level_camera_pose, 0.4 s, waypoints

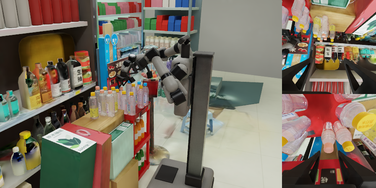R -161 631 1932, -22 97 13, -54 -1 -84, 52. L -61 413 1560, -71 63 30, -37 2 -93, 89. Camera 846, 0 34 94, 100 0 0
R460658733478597513446499416052 L485603640429563530463502407089

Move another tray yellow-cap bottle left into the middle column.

R483654758479596516441500419052
